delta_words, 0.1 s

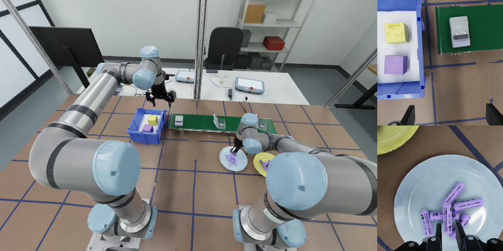R 311 855 520, 0 100 0, -71 0 -70, 21. L -140 597 662, 6 100 3, 99 -6 -11, 87. Camera 936, 1 75 66, 100 -2 0

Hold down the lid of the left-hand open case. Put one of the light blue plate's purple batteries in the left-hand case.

R right 0 tipaway 0 open 1 L right 111 down 52 away 69 ccw 1 tipright 8
